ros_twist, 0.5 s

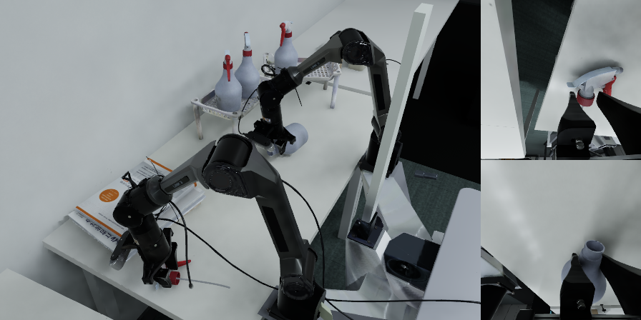R 287 -169 49, -5 -25 -97, 99 -15 -1, 36. L 279 375 33, -20 -8 -98, 34 -94 1, 39. Camera -174 795 834, 41 -67 -62, -85 -52 0

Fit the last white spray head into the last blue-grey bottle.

right_twist: {linear: {x: 0.000, y: 0.000, z: 0.000}, angular: {x: 0.00, y: 0.00, z: 0.00}}
right_gripper: {position: 0.000}
left_twist: {linear: {x: 0.000, y: -0.001, z: -0.001}, angular: {x: 0.00, y: 0.00, z: 0.00}}
left_gripper: {position: 0.039}
